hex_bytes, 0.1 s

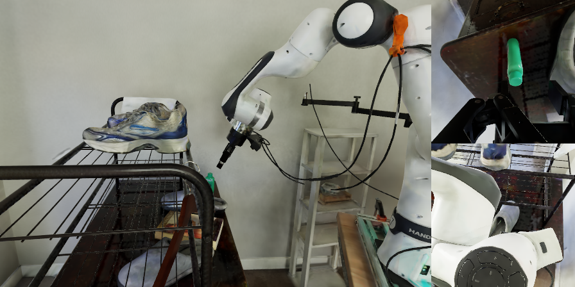R 40 357 961, -41 90 11, -23 2 -97, 51. Camera 512, 1 27 96, 100 -5 0

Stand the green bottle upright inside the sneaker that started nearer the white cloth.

8017F580A8008008006DA
